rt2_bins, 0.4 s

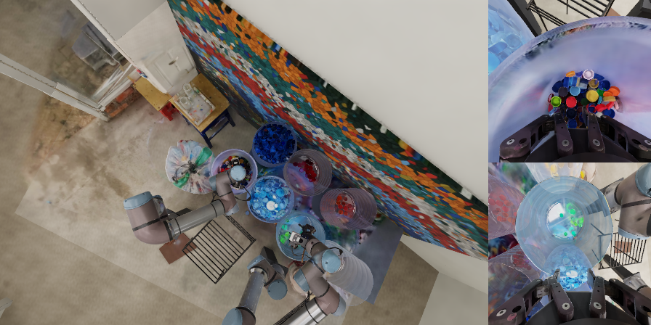R 366 -295 375, 9 31 -95, -90 44 6, 61. L 505 104 148, 0 -1 -100, -20 98 -1, 41. Camera 476 56 1569, 8 4 -100, 43 -90 0

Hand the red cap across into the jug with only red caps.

0 130 134 128 130 127 130 78 128 127 121 128 128 128 136
